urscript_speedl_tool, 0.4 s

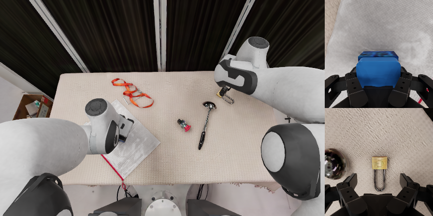R 328 789 440, 0 100 0, 68 0 73, 79. L -211 828 216, 0 100 0, -36 0 -93, 59. Camera 867, 0 92 39, 100 1 0

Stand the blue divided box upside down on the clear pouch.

speedl(in_tool([0.001, 0.000, -0.001, 0.00, 0.00, 0.00]), a=5) # right
rq_move(18) # right
speedl(in_tool([-0.002, -0.002, 0.001, 0.00, 0.00, 0.00]), a=5) # left
rq_move(198) # left
